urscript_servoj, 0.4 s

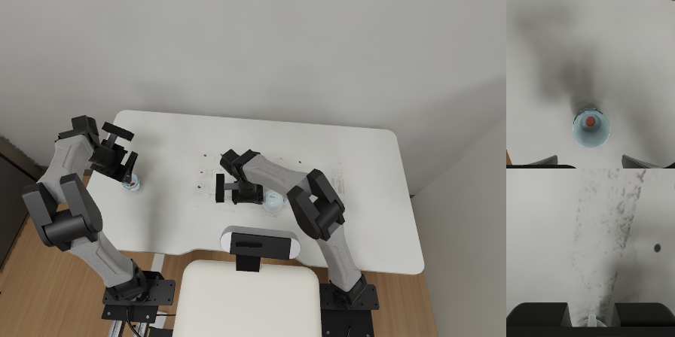R joints 44 128 96 -60 0 -49, 299 -53 45, -3 -2 -100, 100 5 -3, 8. L joints 21 105 80 -52 14 43, 340 419 116, 29 -14 -95, -39 -92 2, 74. Camera -95 -11 954, 50 -1 -87, 2 -100 3
servoj([0.7714, 2.2301, 1.6825, -1.0545, -0.0035, -0.8499]) # right
rq_move(228) # right
servoj([0.3662, 1.8332, 1.4001, -0.9067, 0.2368, 0.7426]) # left
rq_move(0) # left

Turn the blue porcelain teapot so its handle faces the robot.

servoj([0.7709, 2.2349, 1.6904, -1.0513, 0.0053, -0.8456]) # right
rq_move(255) # right
servoj([0.3662, 1.8332, 1.4001, -0.9056, 0.2368, 0.7426]) # left
rq_move(1) # left
